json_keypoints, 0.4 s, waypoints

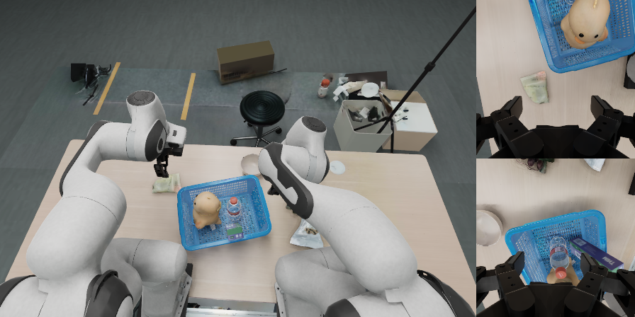R 301 -122 276, -4 26 -97, -100 0 4, 71. L 330 243 326, 1 2 -100, -100 2 -1, 85. Camera -158 -36 1143, 54 4 -84, 5 -100 -1
{"right": {"points": [306.0, -152.3, 392.4, 346.7, -121.4, 274.7, 256.1, -121.7, 278.2]}, "left": {"points": [328.6, 241.2, 446.4, 277.3, 244.2, 325.9, 382.3, 242.5, 326.9]}}

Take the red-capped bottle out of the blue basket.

{"right": {"points": [278.6, -50.0, 332.8, 317.2, 7.4, 227.0, 237.6, 6.8, 227.6]}}
